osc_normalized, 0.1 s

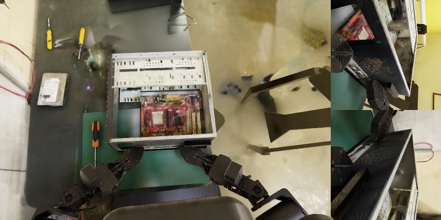R 251 -73 76, 58 73 -36, 77 -63 -3, 0. L 259 69 80, 55 -75 -36, -80 -60 1, 0. Camera 151 -4 817, 31 -4 -95, -11 -99 0

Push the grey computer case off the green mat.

[0.024, -0.003, -0.001, 0.000, 0.000, 0.000, 0.99, 0.017, -0.001, 0.003, 0.003, 0.002, 0.008, 1.00]
